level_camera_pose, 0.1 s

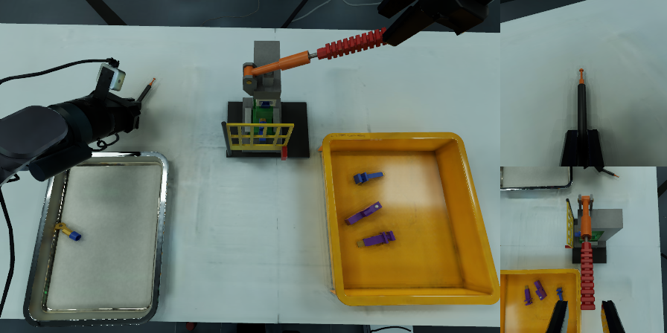R 170 256 258, -41 91 0, 1 0 100, 31. L -276 587 331, 33 68 65, 89 -1 -45, 9. Camera 612, 1 96 29, 100 -1 0
R543564314459591500501500600031 L431647333533568565589499455009

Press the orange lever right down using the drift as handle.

R543564314459591500501500600032 L431643333533568565589499455000
